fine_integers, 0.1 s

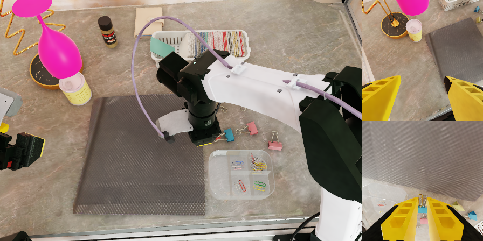R 265 -66 55, -3 -2 -100, 98 18 -3, 14. L 235 304 166, 52 -25 -82, -42 -91 1, 79. Camera -21 -11 703, 45 -1 -89, -5 -100 -1
26491,-6597,5516,-20078,-24077,556,1420,23478,30392,16572,28057,-6152,8841,7941

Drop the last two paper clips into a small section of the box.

26147,-10311,8506,-24995,-18973,125,1022,23466,30392,16551,28049,-6149,8826,7975
